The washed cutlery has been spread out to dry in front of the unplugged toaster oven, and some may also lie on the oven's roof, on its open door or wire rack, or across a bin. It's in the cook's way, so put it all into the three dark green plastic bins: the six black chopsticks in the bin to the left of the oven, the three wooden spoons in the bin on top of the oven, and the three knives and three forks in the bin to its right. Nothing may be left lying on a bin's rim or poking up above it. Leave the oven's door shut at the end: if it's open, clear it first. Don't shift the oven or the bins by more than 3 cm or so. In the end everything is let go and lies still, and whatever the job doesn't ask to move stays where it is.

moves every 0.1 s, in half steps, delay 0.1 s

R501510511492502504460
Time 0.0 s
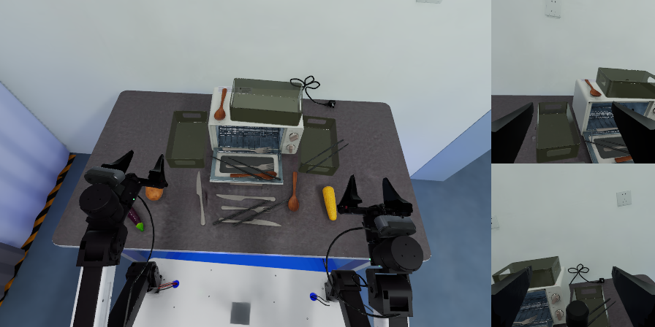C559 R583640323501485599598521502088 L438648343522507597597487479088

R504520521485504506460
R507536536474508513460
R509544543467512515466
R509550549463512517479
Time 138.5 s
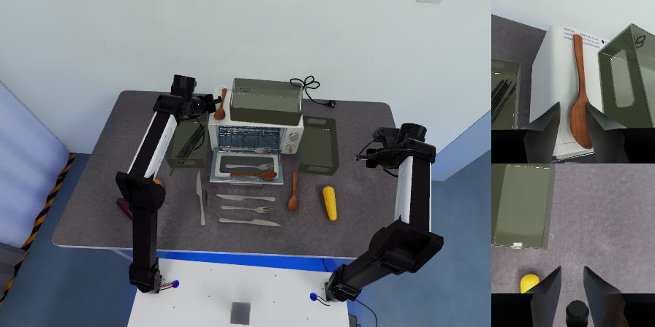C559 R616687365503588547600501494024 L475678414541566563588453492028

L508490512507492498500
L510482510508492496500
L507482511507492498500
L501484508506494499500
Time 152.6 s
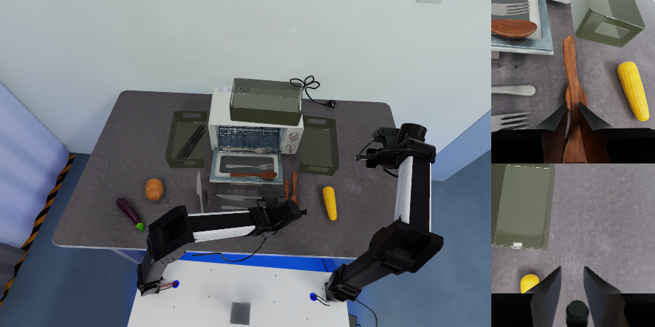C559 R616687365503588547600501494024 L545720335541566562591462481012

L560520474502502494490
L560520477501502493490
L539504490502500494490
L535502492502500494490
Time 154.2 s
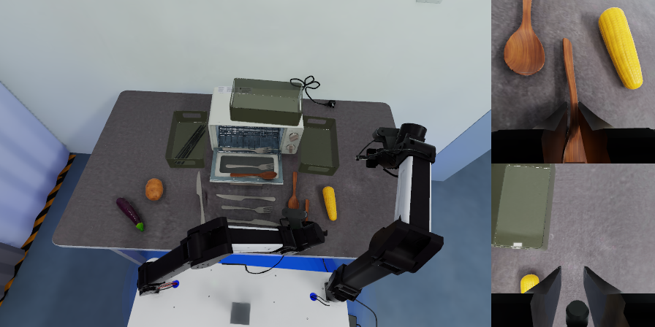C559 R616687365503588547600501494024 L563735324544568559590463477012

L509486505502500494490
L508486506
L508486506
L508486506
L508486506
L508486506
L508486506
L508486506
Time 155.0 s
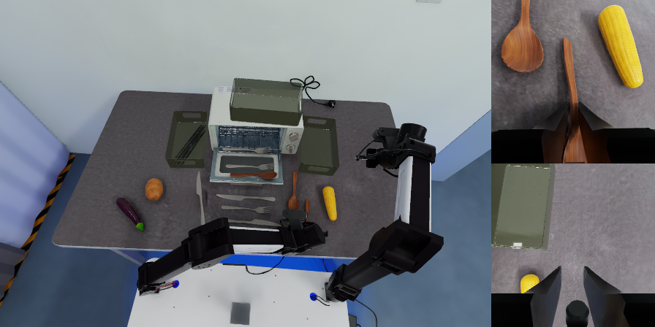C559 R616687365503588547600501494024 L563735324544568559590462477012

L506488505
L506490502
L503492500
L502496501
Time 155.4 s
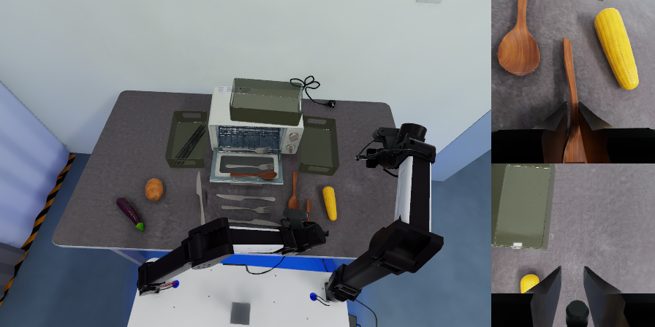C559 R616687365503588547600501494024 L564735324545567559589461476012

hold
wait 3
R487508500501500498513 L500498500500500500524
R473516498503502500513 L501498498500500500524
R454526499506502499508 L489488504500500500518
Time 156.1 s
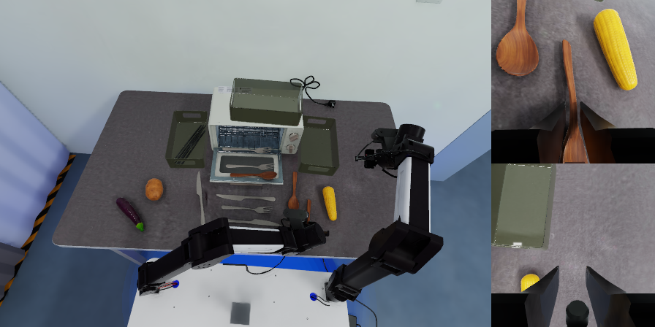C559 R613689364502588547600500494035 L564734324545567559589461476032

R445530501507506498500 L477476507499498502500
R441532503507506498500 L457468511499498504500
R441532503508508499500 L442468517498498506500
R442532502508508499500 L432472520496498507500
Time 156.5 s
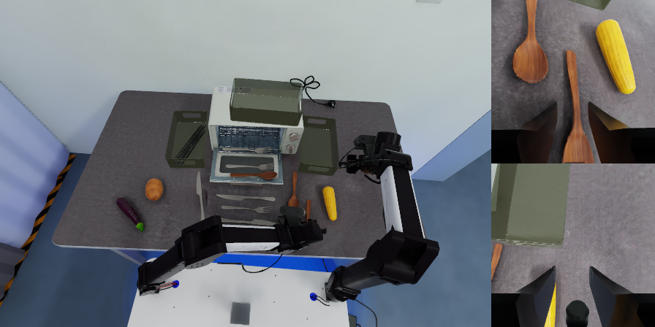C559 R603694364503587550600500494036 L559730326544567559589461477034

R441532503508508499500 L431474521496498507500
R442532504508508499500 L432476520499498507500
R442532504508508499500 L431478518499500507500
R442532504508508499500 L431478518496500507500
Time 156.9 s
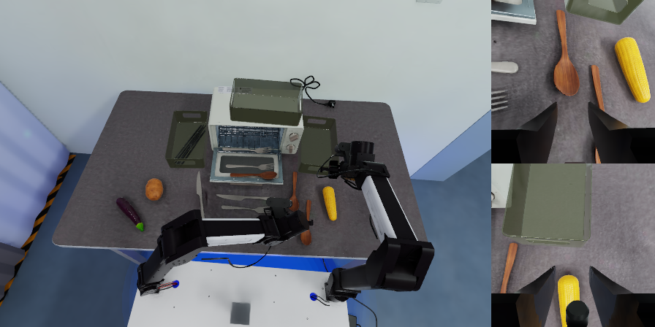C559 R589703363505585553600500491036 L545724330540570559591465479034

R442532504511508499500 L431478518496498507500
R443532503511508499500 L430480520496498507500
R445532504510508500500 L428484519496500507500
R444532506508510499500 L429484517496500507500
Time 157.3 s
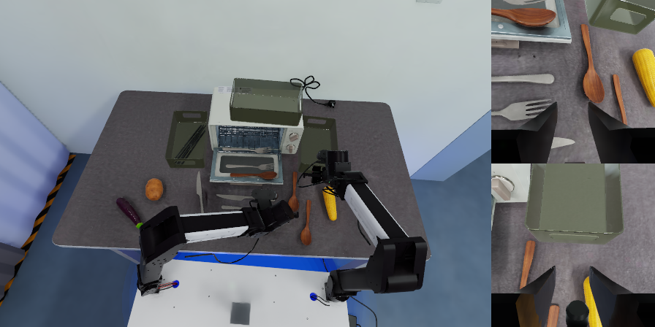C559 R577710363506582556599500490036 L532719335537572558593468481034

R444534506508510499500 L431484518496500507500
R445538504508508499500 L431484518498498509500
R447538505508508499500 L428484519499498507500
R451542509508508499500 L428486519498500506500
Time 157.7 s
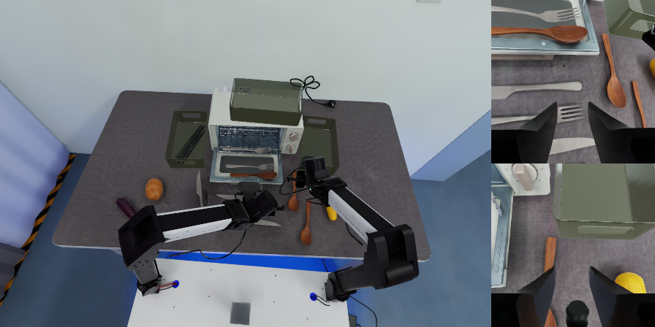C559 R565718363508581559599499488036 L519716339533574558594471483034

R456546510508510499500 L428484519496500507500
R477528509508508499500 L429484517496500507500
R495506506506506499500 L429486517496500507500
R506494505506504499500 L431486516496500507500
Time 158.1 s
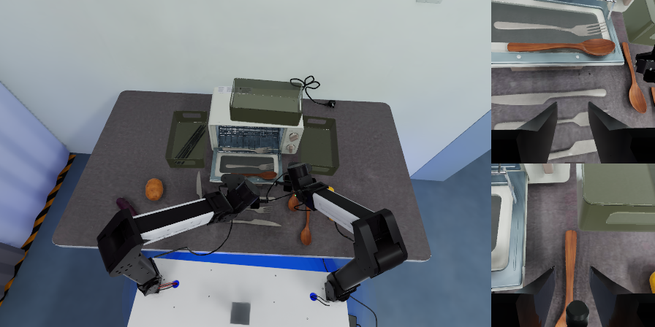C559 R559724364509579561599499486036 L505712343530576557595474485034

R506496502 L429486517496500507500
R506498502 L431486516496500507500
R506498502 L431486516496500507500
R506498502 L431486516496500507500
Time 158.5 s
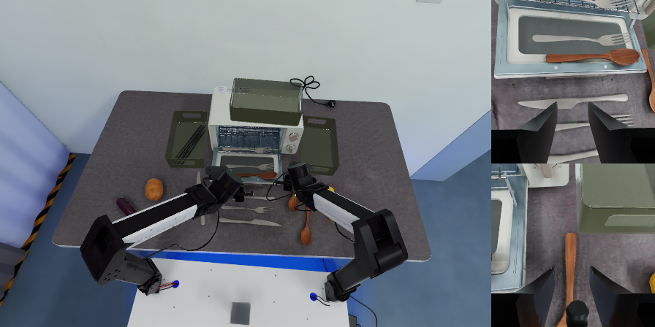C559 R559724364509578561599500485036 L492709347526578556596477487034

R504498501 L428486516496500505500
R504498501 L429486514496500505500
R504498501 L431486516496502507500
R504498501 L433486515496502507500
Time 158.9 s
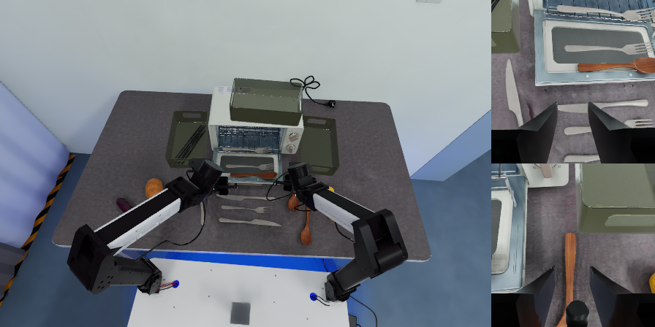C559 R559724364509578561599500485036 L478706351523580555597480489034

R504498501 L433482515498502506500
R504498501 L434480518498500506500
L434480518
L434482518496502505500
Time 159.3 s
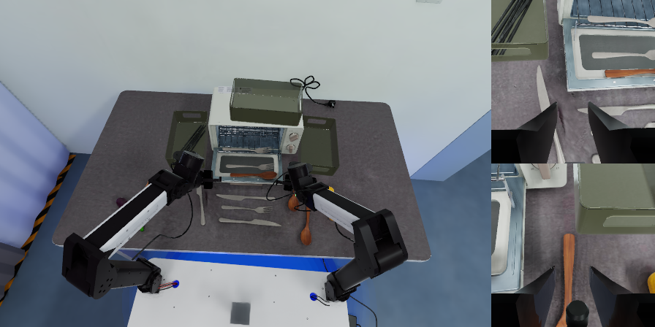C559 R560723364510578562599499485036 L467704355520582554598483490034

L433480515498502506500
L435480517498502506500
L435482517498502506500
L435482517496502505500
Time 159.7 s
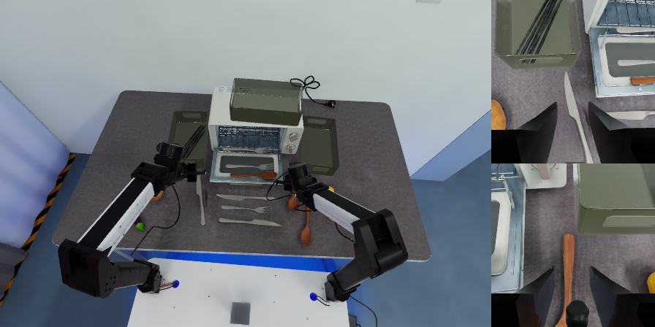C559 R560723364511578562599499484036 L451700360515583553599487492034

L435484517496500505500
L435484517496500505500
L436484518
L436484518496502505500
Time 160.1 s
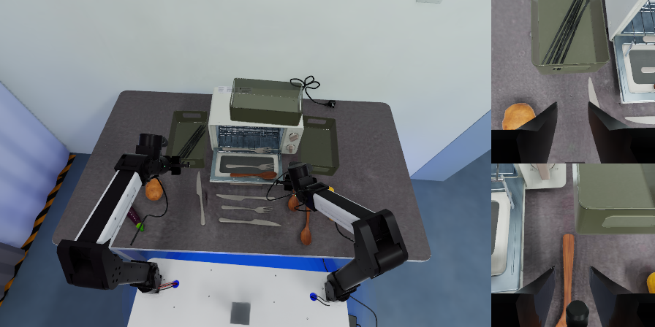C559 R560723364511578562599499484036 L438697364512585552599490494034

L438484516496502505500
L438484516496502505500
L436484518497502503500
L436484518497502503500
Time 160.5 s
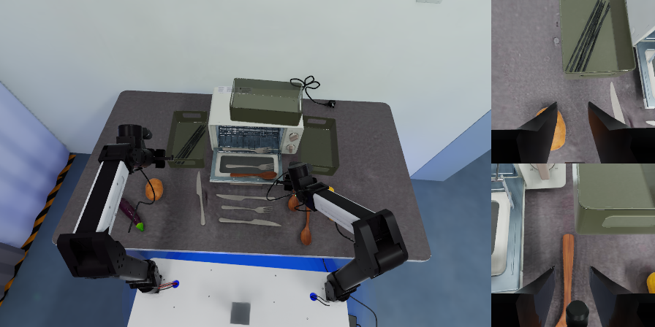C559 R560723364511578562599499484036 L424694368508586550600494495034

L438484516497502503500
L443486516497502503500
L453488513497502503500
L466490511
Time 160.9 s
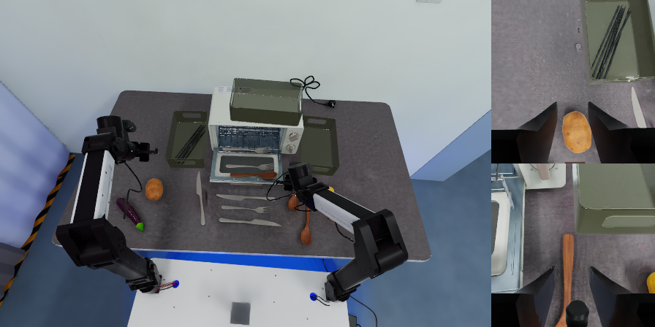C559 R560723364511578562599499484036 L412691371505587549600497496034

L483494505
L486494504498502499500
L485494506
L485494506
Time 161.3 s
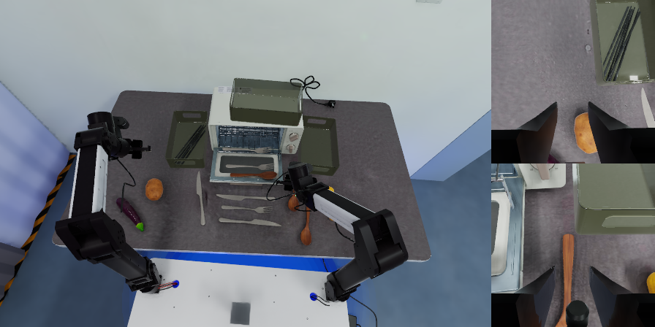C559 R560723364511578562599499484036 L408690373504587549600498495034

L487496503498500499500
L492496504
L492496504
L489496504
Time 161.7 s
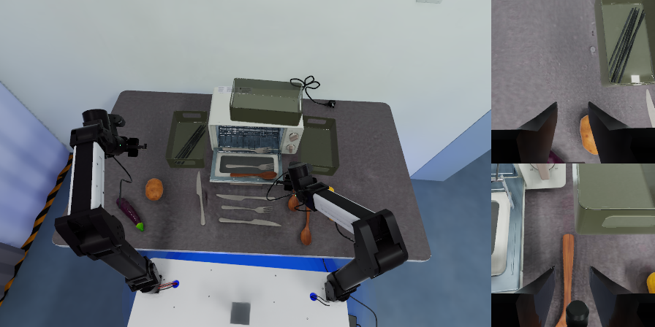C559 R560723364511578562599499484036 L404689374503587548600499496034

L490496502498500499500
hold
hold
hold
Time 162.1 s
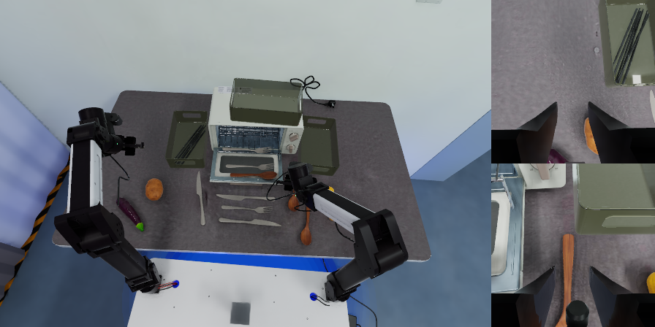C559 R560723364511578562599499484036 L403689374503588548600499496034

hold
R495520506
R493538512
R491542511
